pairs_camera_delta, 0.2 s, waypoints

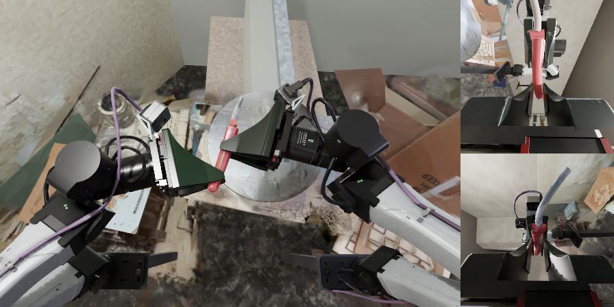R -1 -11 467, -96 -25 10, 1 34 94, 25. L -24 35 450, 97 -23 11, 3 -33 -94, 21. Camera 1135, 1 -31 -95

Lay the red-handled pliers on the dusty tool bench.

R: position x=+0 y=+0 z=-1 rotation rx=+0.5 ry=-0.1 rz=+0.0 grip=+28 | L: position x=+0 y=+0 z=+1 rotation rx=-0.3 ry=-0.2 rz=-0.1 grip=-21
